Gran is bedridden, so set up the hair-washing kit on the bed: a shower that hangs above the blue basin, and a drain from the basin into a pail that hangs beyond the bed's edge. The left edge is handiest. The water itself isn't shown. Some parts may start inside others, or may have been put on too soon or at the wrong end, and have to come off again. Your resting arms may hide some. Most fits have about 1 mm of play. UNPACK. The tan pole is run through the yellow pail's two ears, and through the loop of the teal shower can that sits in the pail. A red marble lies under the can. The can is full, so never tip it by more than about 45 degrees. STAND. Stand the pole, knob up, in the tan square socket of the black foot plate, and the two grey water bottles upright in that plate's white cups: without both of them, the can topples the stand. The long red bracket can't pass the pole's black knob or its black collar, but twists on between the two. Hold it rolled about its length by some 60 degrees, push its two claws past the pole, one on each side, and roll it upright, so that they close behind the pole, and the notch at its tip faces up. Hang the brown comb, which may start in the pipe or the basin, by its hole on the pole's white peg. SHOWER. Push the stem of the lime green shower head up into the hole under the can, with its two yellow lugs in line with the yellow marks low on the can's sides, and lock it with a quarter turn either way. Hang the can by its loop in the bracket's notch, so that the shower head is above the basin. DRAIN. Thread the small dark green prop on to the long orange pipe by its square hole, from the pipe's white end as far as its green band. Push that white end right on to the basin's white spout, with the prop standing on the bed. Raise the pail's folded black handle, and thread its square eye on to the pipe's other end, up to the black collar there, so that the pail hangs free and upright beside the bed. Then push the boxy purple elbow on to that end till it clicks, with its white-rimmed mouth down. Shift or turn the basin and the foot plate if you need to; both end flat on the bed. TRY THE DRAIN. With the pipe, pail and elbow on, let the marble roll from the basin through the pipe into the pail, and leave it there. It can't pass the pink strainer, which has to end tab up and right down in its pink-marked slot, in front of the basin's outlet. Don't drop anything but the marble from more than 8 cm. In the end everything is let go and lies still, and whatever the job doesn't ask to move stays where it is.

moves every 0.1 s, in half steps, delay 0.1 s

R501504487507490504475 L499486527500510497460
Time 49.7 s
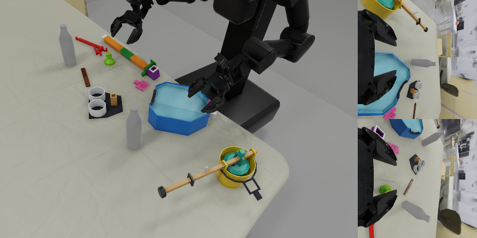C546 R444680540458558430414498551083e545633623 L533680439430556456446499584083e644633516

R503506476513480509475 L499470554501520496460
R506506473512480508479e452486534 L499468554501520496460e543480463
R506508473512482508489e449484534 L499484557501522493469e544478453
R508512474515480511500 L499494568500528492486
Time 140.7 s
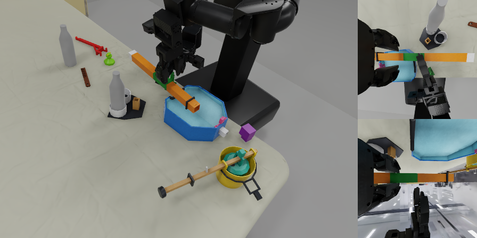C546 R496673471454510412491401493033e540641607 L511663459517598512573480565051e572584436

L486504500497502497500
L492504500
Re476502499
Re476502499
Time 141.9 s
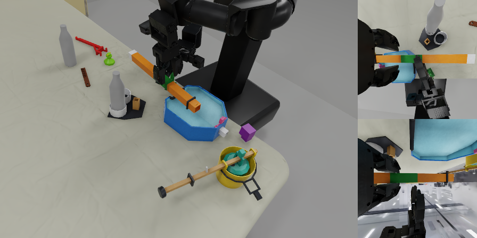C546 R496673470454510412492401493033e535641607 L509664459518598510573479565051e569583438

L504520504497498500500
L507534507
L512534511499500501500
L510528507
L507524504
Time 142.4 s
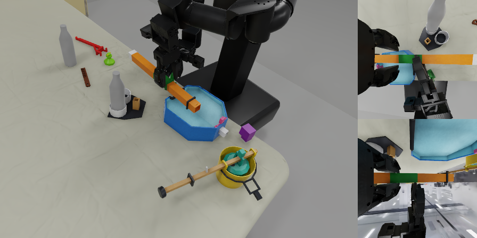C546 R496673470454510412492401493033e535641607 L510669460517598508573482566051e569586439

L506522503
L504518501
L504516501
L504514501
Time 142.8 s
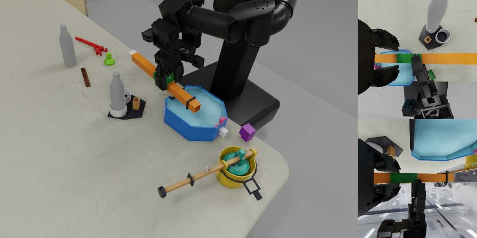C546 R496673470454510412492401493033e535641607 L511673460517598508573482566051e570589439

L504516501
L503516500
L503512500
L501506501500498500460
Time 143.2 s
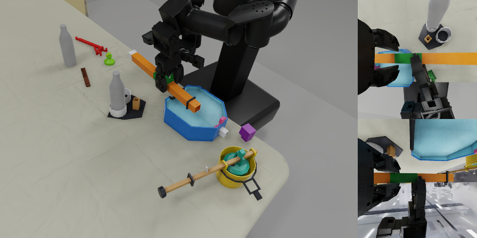C546 R496673470454510412492401493033e535641607 L512676460517598508573482566051e570591439

L500502500500498500460
L500502500500500500460
L501502501500500500466
L501502501500500500466
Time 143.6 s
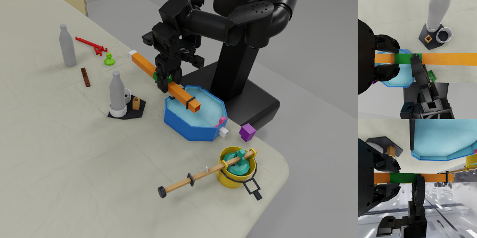C546 R496673470454510412492401493033e535641607 L512676460517598508573482566035e570591439

L501502501500500500466
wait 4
R501498499499502499516
R501498499499502499516
R501498499500500500514
R501506501501500499506 L499498499500500500468
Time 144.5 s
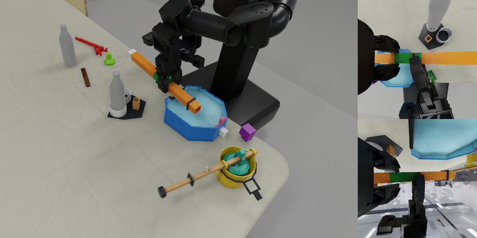C546 R496672470454509412492401494044e535641607 L512677460517598508573482566033e570591440

R500508503 L497496497500500500468
R500508503 L499496499500500500468
R500508503 L497498497
R500506503
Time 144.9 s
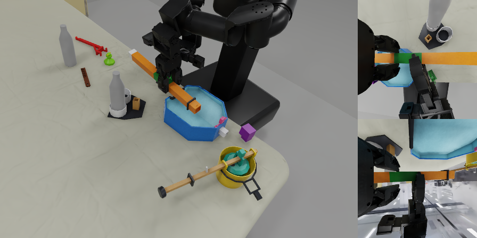C546 R496672470454509412492401494048e535641607 L512677460518598508573481566033e570591440

R509502520
R517500532
R520498535
R512496519
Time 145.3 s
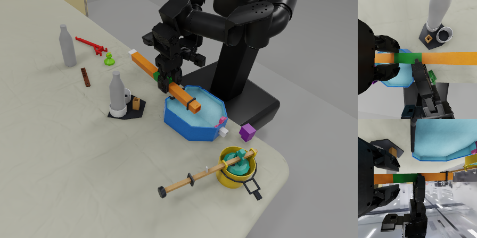C546 R498673474454510412491401493048e536640610 L512677460517598508573482566033e570591440

R509496517e486496515
R509494517e483496515
R512494514
R509492511
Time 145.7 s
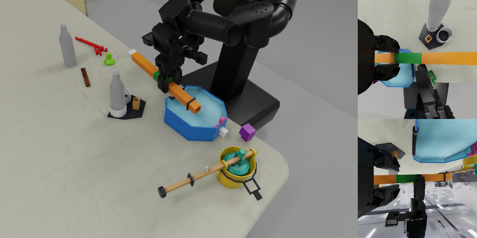C546 R500672478454510412491401493048e535639614 L512677460517598508573482566033e570591440

R507496512
R507496512
R509496514
R506498511
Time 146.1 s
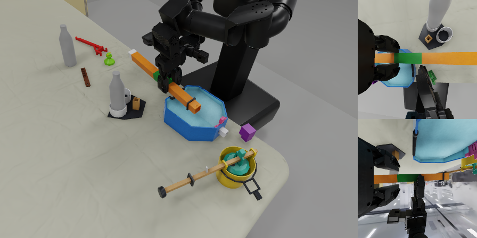C546 R502672480454510412491401494048e535638616 L512677460517598508573482566033e570591440

R503498506
hold
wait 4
L513470466
L528440433
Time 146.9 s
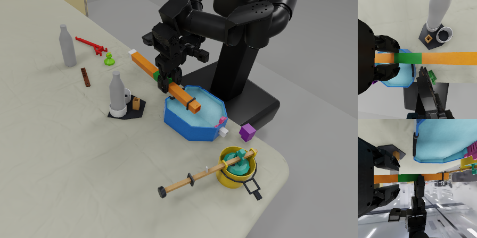C546 R502672481454510412491401494048e535637617 L512676460518598509573481566033e571590439

L532424407497500503490
L533426413
L534426414497500503490
L533426413
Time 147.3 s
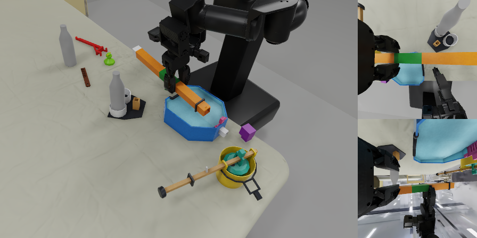C546 R502671481454510412491401494048e535637617 L519662444517598508574482565033e582579431

L538430412496502502490
L544436415
L550452429
L551468443
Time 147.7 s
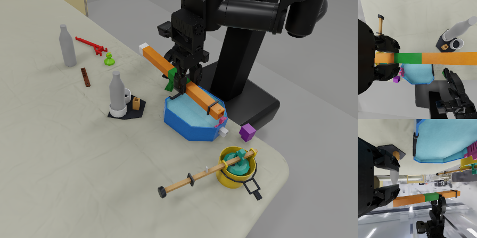C546 R502671481454510412491401494048e535637617 L526648427516598506575484564033e594570427

L552476453499500501490
L558480456e564472497
L561484458e564474499
L564484458497502500490
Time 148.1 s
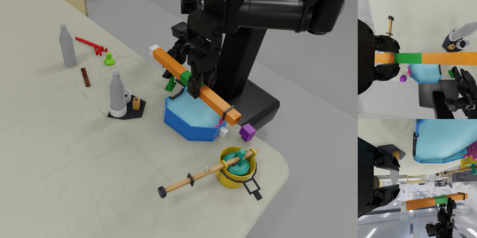C546 R502671481454510412491401494048e535637617 L537643418515599506575485564033e606566426

L542490473
L542492473
L553488467
L565486457
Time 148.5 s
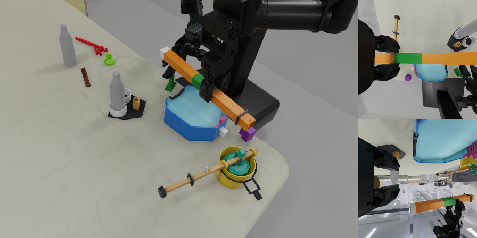C546 R502671481454510412491401494048e535637617 L547641411515599505576485563033e616564427

L542492473
L543496477499500501490
L557496471e556496514
L554496474499500501490e550496514
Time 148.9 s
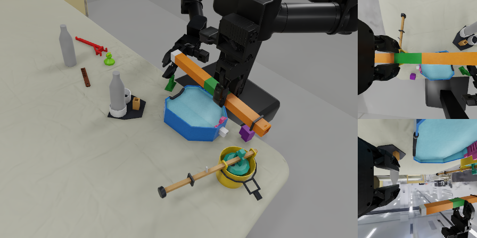C546 R502671481454510412491401494048e535637617 L556639405515599504577486563033e626565428

L540514499497502503490
L536532520496506504490
L530546541497506503490
L516552553497504503490
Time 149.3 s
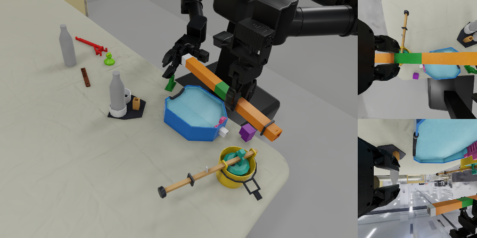C546 R502671481454510412491401494048e535637617 L564642405512599501578490561033e635566431

L509554558499506501490
L508536535
L507536537500502500490
L504544545497502503490
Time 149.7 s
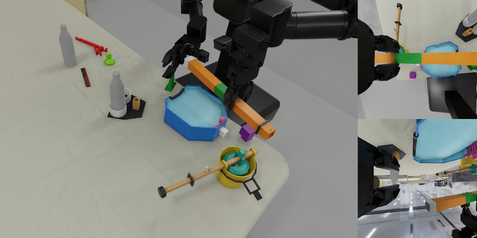C546 R502671481454510412491401494048e535637617 L565650414510599499580492559033e638568432

L508554562499506501490
L507536539
L507536539499504501490
L503546547497504503490
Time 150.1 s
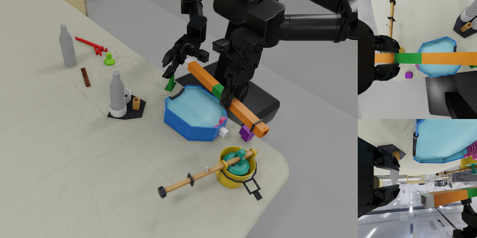C546 R502671481454510412491401494048e535637617 L565658422508600496582495557033e638570433

L509552561499506501490
L507538542
L505530535
L502528532499504501490
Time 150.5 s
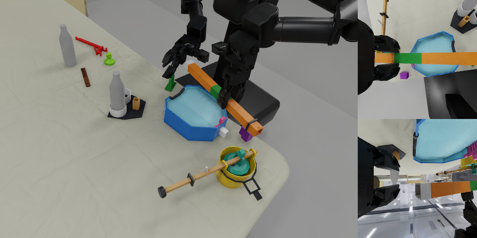C546 R502671481454510412491401494048e535637617 L566666430506600494583498555033e637572432

L504528534
L507524528
L505518521
L505516518500502500490
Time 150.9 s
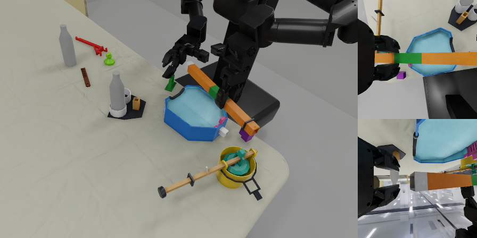C546 R502671481454510412491401494048e535637617 L566670435505600493584499554033e635573431

L503514517
L503512517
L503512517
L503512514500502500490
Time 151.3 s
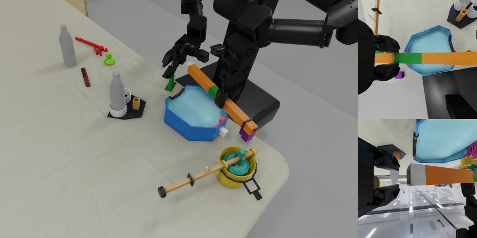C546 R502671481454510412491401494048e535637617 L566673438505600493585500553033e633574431

L503510511
L504506507
L502502504
L503502503
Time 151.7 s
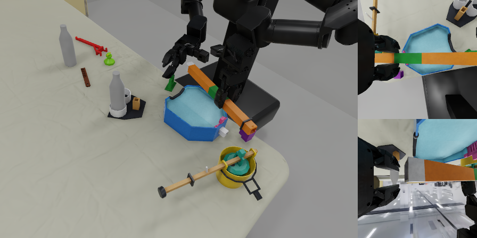C546 R502671481454510412491401494048e535637617 L566674439505600493585500552033e633575431

L503502503
L503502503
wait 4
R500494508507492490500
R502486518512482478500
R498478523512480476500
